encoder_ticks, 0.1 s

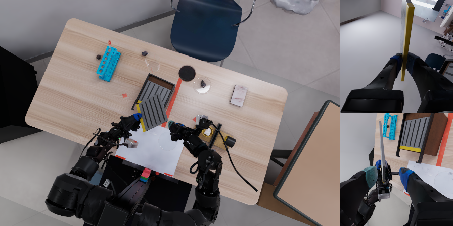R joints 16 27 -7 115 76 -30 -74, 300 -47 297, 41 74 -53, 13 -62 -77, 33. L joints 6 -17 13 69 38 39 -56, 295 84 233, 70 -58 42, 15 -46 -87, 5. Camera 216 -62 1137, 14 5 -99, 33 -94 0
2234,2359,1963,3360,2916,1711,1205,33,2119,1850,2194,2828,2486,2488,1406,5

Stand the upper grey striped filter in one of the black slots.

2231,2329,1980,3367,2916,1710,1199,30,2108,1865,2156,2819,2480,2461,1348,0
